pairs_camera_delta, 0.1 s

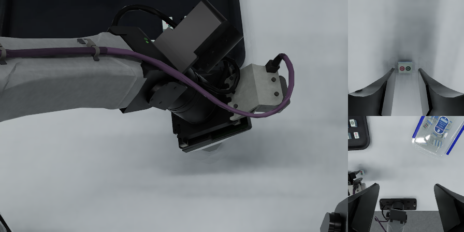R 270 -172 533, -1 -6 100, 100 1 1, 87. L 55 25 744, 55 33 77, 9 89 -44, 34. Camera 717, 1 -43 -90

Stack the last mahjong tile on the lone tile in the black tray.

R: position x=+0 y=+0 z=+0 | L: position x=+2 y=-3 z=-3 rotation rx=+1.1 ry=+0.2 rz=-0.4 grip=+1
